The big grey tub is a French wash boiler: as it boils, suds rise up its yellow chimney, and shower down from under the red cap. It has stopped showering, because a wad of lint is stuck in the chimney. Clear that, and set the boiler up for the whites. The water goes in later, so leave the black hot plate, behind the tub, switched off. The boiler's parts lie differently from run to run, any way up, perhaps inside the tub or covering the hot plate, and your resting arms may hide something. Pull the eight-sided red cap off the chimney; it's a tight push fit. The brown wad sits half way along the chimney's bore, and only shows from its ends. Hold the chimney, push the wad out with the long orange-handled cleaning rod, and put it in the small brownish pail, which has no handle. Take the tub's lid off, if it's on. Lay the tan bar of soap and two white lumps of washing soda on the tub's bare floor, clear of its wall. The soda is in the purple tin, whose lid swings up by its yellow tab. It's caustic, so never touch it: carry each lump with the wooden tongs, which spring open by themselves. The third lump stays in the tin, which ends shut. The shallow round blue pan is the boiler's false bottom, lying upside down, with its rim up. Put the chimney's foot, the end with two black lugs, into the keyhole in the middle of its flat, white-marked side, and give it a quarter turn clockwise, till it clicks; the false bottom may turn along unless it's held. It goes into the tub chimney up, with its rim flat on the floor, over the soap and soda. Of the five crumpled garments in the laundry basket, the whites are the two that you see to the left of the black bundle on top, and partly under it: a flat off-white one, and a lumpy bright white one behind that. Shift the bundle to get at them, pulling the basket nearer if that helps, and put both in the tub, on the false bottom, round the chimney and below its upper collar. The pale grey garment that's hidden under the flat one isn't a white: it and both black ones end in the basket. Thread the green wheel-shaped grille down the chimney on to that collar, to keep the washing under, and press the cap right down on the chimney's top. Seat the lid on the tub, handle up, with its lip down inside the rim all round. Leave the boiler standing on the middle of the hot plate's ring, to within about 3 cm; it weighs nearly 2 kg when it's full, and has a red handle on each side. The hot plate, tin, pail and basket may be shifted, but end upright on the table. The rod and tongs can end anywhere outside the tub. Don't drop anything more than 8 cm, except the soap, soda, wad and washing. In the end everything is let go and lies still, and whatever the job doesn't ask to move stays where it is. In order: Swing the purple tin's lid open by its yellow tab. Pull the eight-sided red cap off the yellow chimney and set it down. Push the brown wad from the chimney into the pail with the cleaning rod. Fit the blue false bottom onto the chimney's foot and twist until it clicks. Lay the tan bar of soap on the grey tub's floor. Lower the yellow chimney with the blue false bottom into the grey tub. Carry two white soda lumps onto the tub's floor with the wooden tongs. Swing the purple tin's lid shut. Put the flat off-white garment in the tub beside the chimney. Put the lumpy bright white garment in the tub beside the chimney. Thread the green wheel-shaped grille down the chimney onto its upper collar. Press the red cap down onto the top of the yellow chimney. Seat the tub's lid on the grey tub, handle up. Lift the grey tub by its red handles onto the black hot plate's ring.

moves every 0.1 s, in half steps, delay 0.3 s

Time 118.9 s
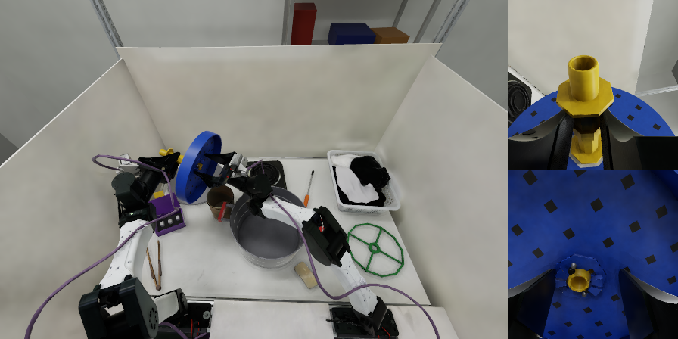C549 R451625367420443519536479591068 L429625377523492597517402488024

R552534463487500489500 L470480506508486498490
R548540452479504483500 L476480505508488498490
R542556456473506479500 L480482503506490498490
R548546452473510479500 L486484503504494498490
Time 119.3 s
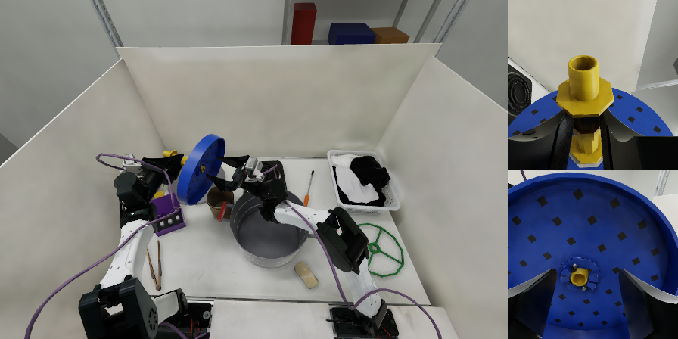C549 R462622362421442520539479590068 L431626377525493596517402488024

R543552450471510479500 L494488500
R543580450465512472500 L500490500
R546592452462514470500 L502492500
R548598454462514470500 L502492500
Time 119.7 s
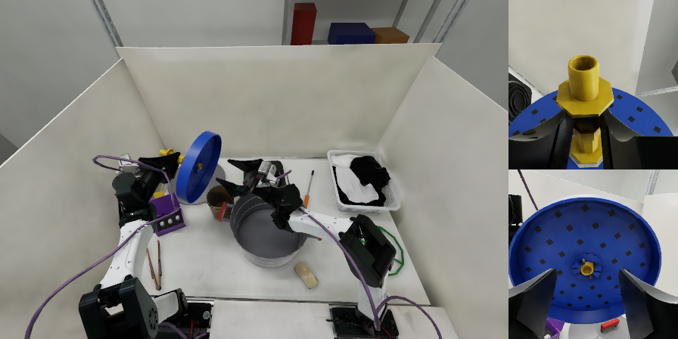C549 R472619354421445527543483589068 L428625378520491597517402487024

R552604453462516470500 L504492500
R531602472467510472500 L504494500
R531608474467510472500 L502494500
R533616472464512470500 L502492500
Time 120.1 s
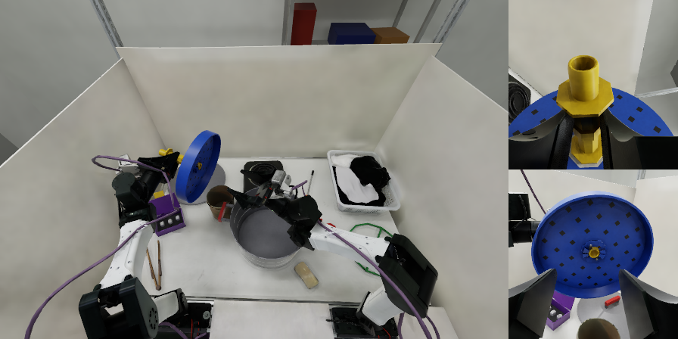C549 R482619344421453539549489587068 L427624378520491598516402487024

R544632460462514464500 L504494500
R530612466468510470500 L502494500
R535606470470510469500 L502494500
R537620472466512468500 L502494500
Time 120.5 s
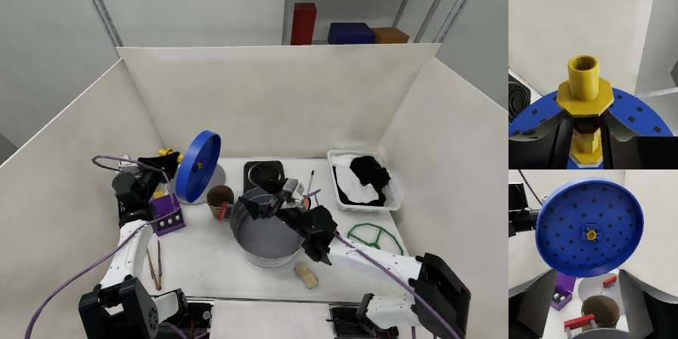C549 R491622338422461549555495583068 L427624378520491598516402487024

R544644464460514462500 L502496500
R531630470466510466500
R535624472466510466500
R537634474464512464500
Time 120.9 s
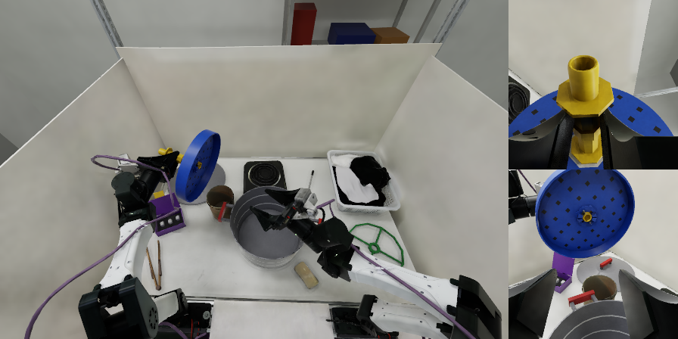C549 R499625331425468558561499579068 L427623378520490597517402487024

R544652464460512458500
R533634470466508464500
R535636472464508464500
R535646472460510462500
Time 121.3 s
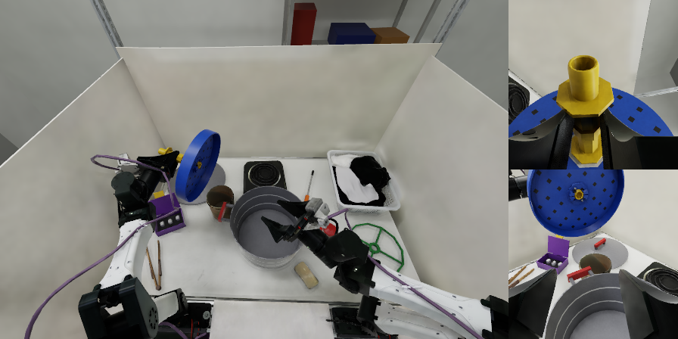C549 R507629327427476564566502575068 L427623378520490597517402486024

R521642475464506464500
R529638471464506464500
R517624481468504470500
R525640475464506466500
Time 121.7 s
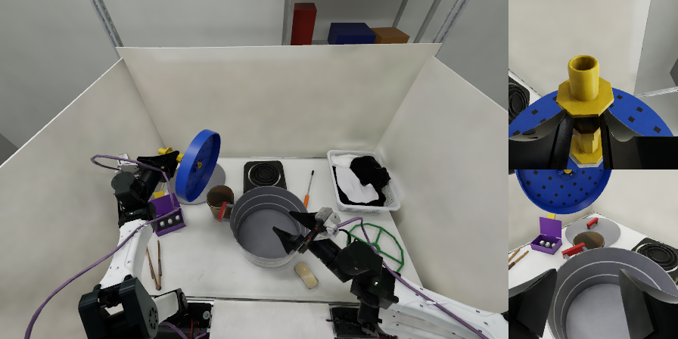C549 R516635320431489571571504570068 L427623378520490597517402486024

R530644466462506464500
R540654458460506460500
R530640468466504464500
R531648470466506462500
